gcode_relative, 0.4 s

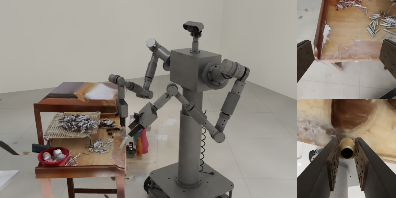R 477 -154 41, -1 -1 -100, -19 -98 1, 17. L 607 228 186, 63 -31 -71, -45 -89 -1, 78. Base. Camera 1249 1481 872, -48 -81 -34, -86 51 0

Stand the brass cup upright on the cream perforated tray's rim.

T1 G91 G1 X40.9 Y-42.9 Z66.6 A0.2 B-0.2 C10.1 S12.3
